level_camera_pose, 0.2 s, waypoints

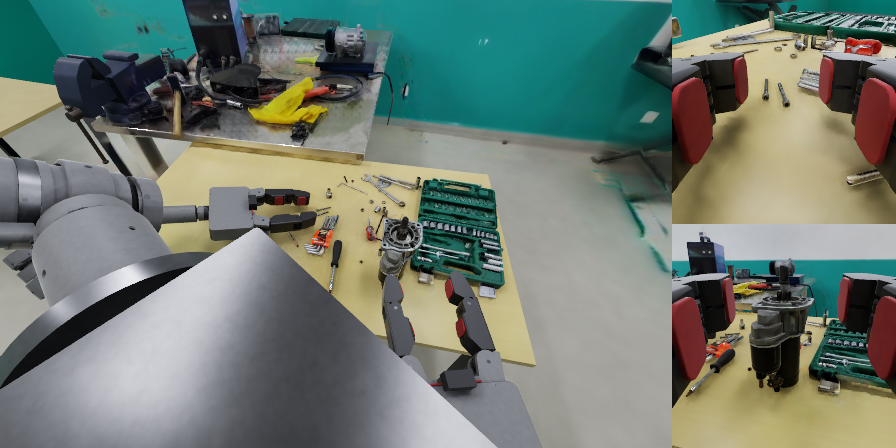R 161 488 281, -6 -4 100, 100 1 6, 106. L -89 647 644, 94 21 26, 26 5 -97, 76. Base. Head 46 48. Camera 690, 0 75 67, 100 0 0
R540622320494496600600501506106 L478662411594521526526505403076 B500500500 E500500

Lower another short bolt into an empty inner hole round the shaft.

R540622320494496600600500506105 L478662411594520526525505403069
